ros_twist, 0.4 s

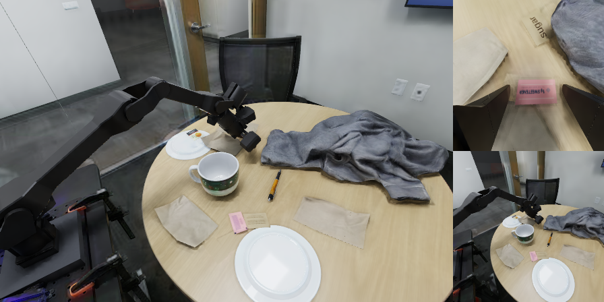R 617 141 21, 55 1 -83, 0 -100 -1, 70. Camera 239 -421 531, 35 69 -63, 86 -51 -8

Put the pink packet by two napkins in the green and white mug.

twist: {linear: {x: 0.001, y: 0.001, z: -0.017}, angular: {x: 0.00, y: 0.00, z: 0.00}}
gripper: {position: 0.070}
